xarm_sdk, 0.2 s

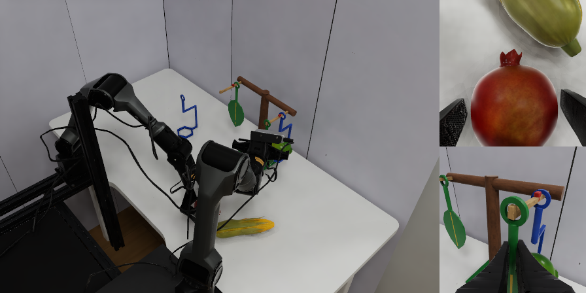R 423 -121 225, 87 49 -6, 49 -87 1, 8. L 203 -86 34, 12 -30 -95, -94 -35 -1, 99. Camera -341 -748 1080, 50 54 -68, 74 -68 0
right.set_servo_cartesian([423.4, -121.4, 225.0, 173.1, -86.5, 36.2])
right.set_gripper_position(72)
left.set_servo_cartesian([203.3, -85.9, 33.9, -179.3, -18.9, -69.6])
left.set_gripper_position(845)

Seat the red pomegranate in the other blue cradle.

right.set_servo_cartesian([423.4, -121.4, 224.9, 173.1, -86.5, 36.2])
right.set_gripper_position(0)
left.set_servo_cartesian([203.7, -88.5, 35.0, -179.3, -19.8, -69.5])
left.set_gripper_position(812)
